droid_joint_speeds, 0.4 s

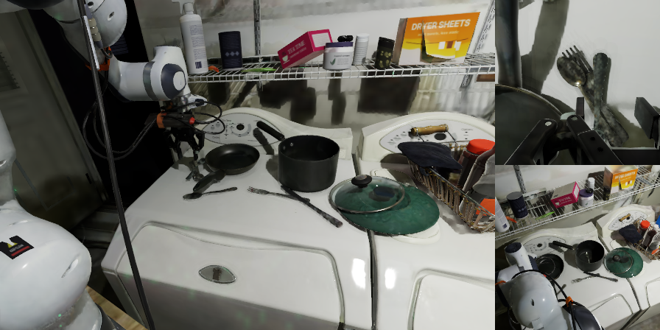R joints 6 7 14 -125 -2 132 4, 517 184 76, -1 1 -100, -31 95 2, 51. Camera -17 -374 460, 74 45 -50, 48 -87 -6

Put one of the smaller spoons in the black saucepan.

[0.00, 0.00, 0.00, -0.01, 0.01, 0.02, -0.02, 0.41]
